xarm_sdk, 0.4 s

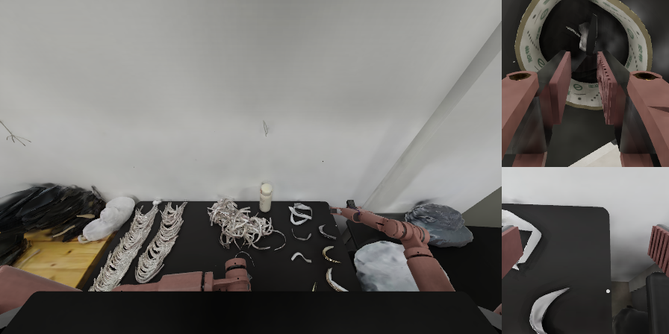R 573 -446 159, 73 2 -68, 3 -100 1, 81. L 229 39 46, 0 0 -100, -65 -76 0, 19. Base. Camera 56 0 884, 75 0 -66, 0 -100 0
right.set_servo_cartesian([572.9, -446.1, 158.9, 179.3, -47.0, 2.3])
right.set_gripper_position(850)
left.set_servo_cartesian([229.1, 38.7, 46.0, 179.8, -0.2, -40.6])
left.set_gripper_position(198)
base.move(0.0, 0.0, 0.0)

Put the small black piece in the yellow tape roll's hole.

left.set_servo_cartesian([226.2, 39.6, 22.9, 179.7, 0.0, -40.6])
left.set_gripper_position(0)
